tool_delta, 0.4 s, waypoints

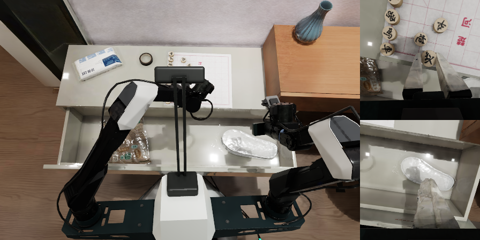R 307 859 273, -6 88 47, 99 0 12, 0. L 14 900 403, -10 86 51, 98 1 18, 24. Camera 1230, -1 95 32, 100 1 0

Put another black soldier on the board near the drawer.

R500500500500500500500 L492507504499501500492
